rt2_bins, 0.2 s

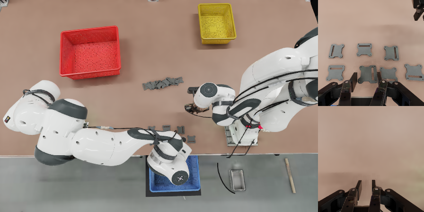R 48 -244 55, 0 -1 -100, 1 -100 1, 23. L -135 -90 55, 48 4 -88, 4 -100 -2, 45. Camera -249 -21 1128, 30 0 -95, -1 -100 0

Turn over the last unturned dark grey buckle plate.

0 128 128 128 128 128 128 189 130 128 130 127 156 130 177
